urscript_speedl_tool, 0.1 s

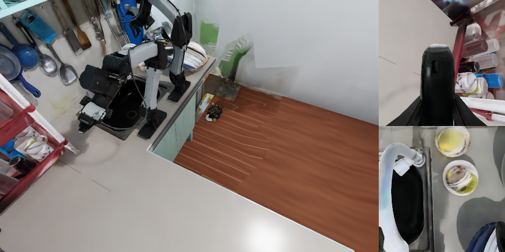R -282 509 1064, -39 90 21, 47 0 88, 98. L -371 515 389, -60 60 -53, -75 -65 11, 25. Camera 962, 0 80 60, 100 0 0

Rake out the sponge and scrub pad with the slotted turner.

speedl(in_tool([0.000, 0.000, 0.000, 0.00, 0.00, 0.00]), a=5) # right
rq_move(0) # right
speedl(in_tool([0.050, -0.080, 0.035, 0.25, -0.03, -0.22]), a=5) # left
rq_move(255) # left
